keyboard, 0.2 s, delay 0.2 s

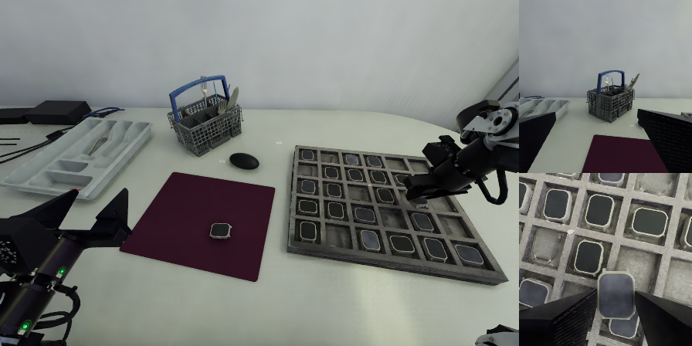R 390 400 296, -2 98 20, 100 0 9, 39. L -287 279 211, 0 4 100, 100 -2 0, 88. Camera 481, 0 73 69, 100 1 0

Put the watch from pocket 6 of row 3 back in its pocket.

R> d24 f8 w3 e3 x11
